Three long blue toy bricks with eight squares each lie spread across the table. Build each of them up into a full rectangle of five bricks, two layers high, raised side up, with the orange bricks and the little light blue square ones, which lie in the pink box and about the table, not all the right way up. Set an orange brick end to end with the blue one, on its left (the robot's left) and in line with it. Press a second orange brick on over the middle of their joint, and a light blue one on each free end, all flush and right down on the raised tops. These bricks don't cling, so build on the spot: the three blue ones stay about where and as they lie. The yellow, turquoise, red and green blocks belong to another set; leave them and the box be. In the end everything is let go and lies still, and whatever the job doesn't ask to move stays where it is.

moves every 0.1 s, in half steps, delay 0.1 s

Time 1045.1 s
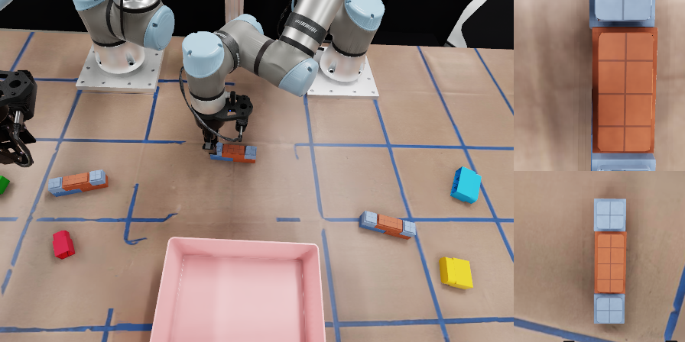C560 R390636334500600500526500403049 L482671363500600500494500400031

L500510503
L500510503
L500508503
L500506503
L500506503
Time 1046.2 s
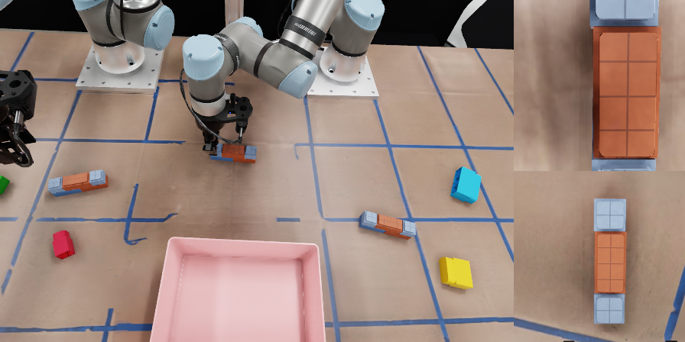C560 R390636334500600500526500403049 L482672363500600500494500400031

L500500500501500499519
L500500500501500499519
L500500500500500500519
L500486500500500500518
L500472497
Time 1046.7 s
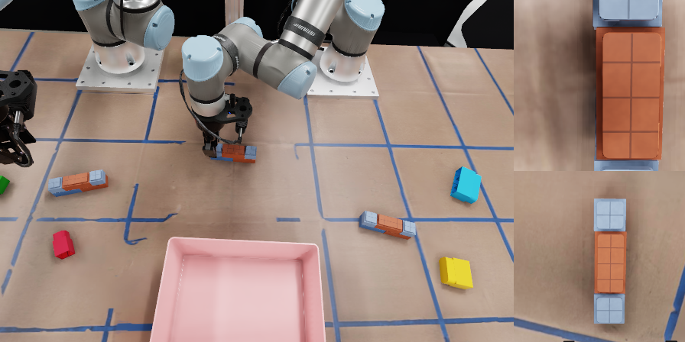C560 R390636334500600500526500403049 L482673363500600500494501400049

L500460497
L498450496
L498448496
L498446496
L500458497
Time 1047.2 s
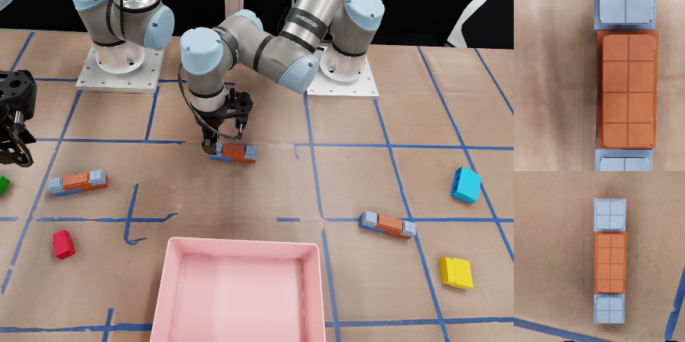C560 R390636334500600500526500403049 L483668363501600501494501400050

L500470497
L499480499
L499488499
L497490497
L497492497
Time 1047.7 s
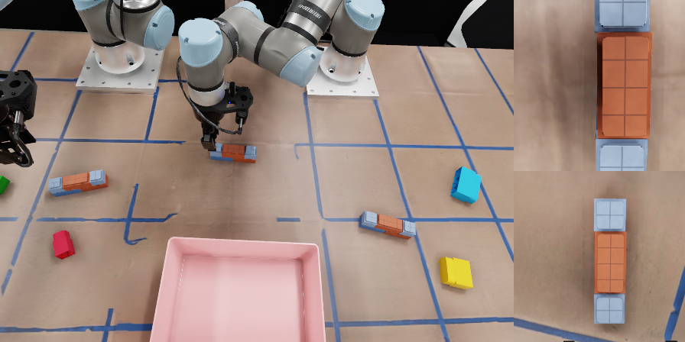C560 R390636334500600500526500403049 L483664363501600501494501400050

L499496499
hold
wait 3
L505468497
L521392492
L538318494
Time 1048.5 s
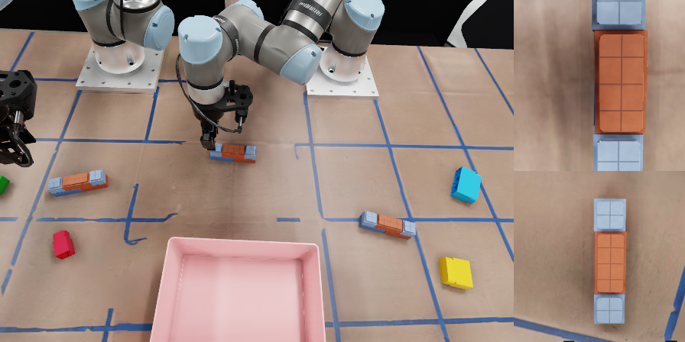C560 R390636334500600500526500403049 L482662363500600500494500400050

L544296496
L538334499
L527388503
L517438502
L510470501
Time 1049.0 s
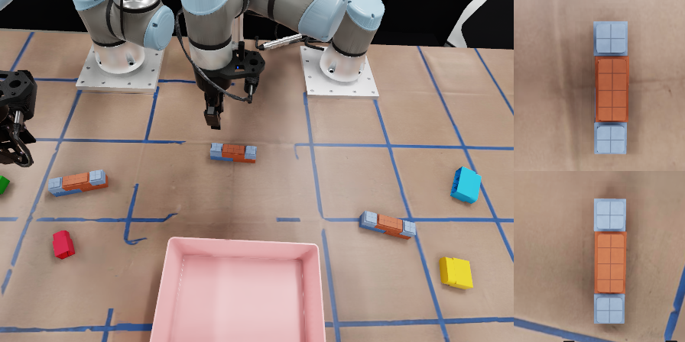C560 R390636334500600500526500403049 L487638363500600500494500400050

L506488500
hold
L499508499
L496512499
L496512499
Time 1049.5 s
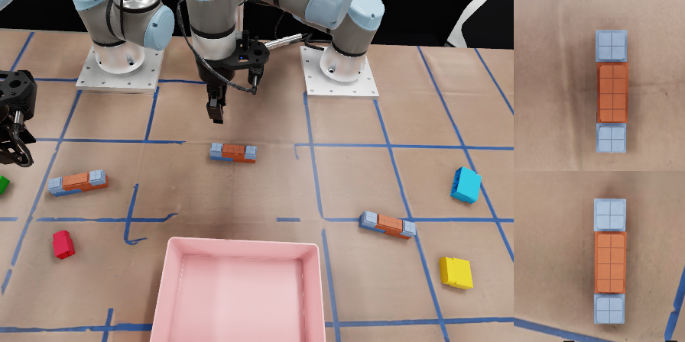C560 R390636334500600500526500403049 L488634363500600500494500400050

L496512499
L499510501
L499506501
hold
hold
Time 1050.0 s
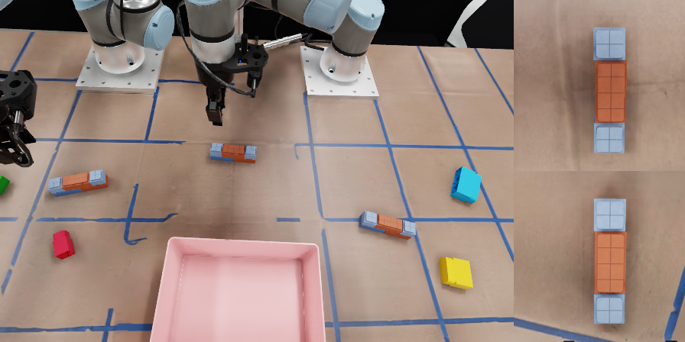C560 R390636334500600500526500403049 L488636362500600500494500400050

hold
hold
hold
hold
hold
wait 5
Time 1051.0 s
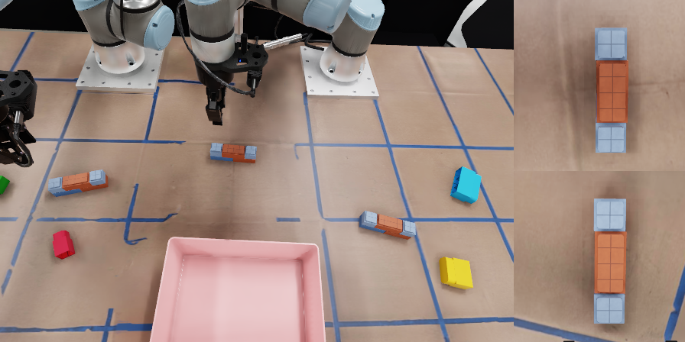C560 R390636334500600500526500403049 L488635363500600500494500400050

hold
hold
hold
hold
hold
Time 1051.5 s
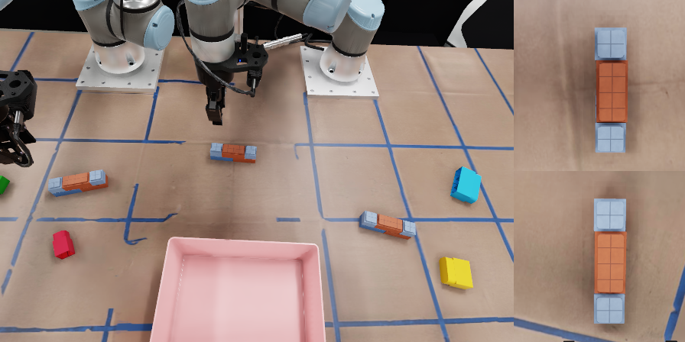C560 R390636334500600500526500403049 L488635363500600500494500400050

done
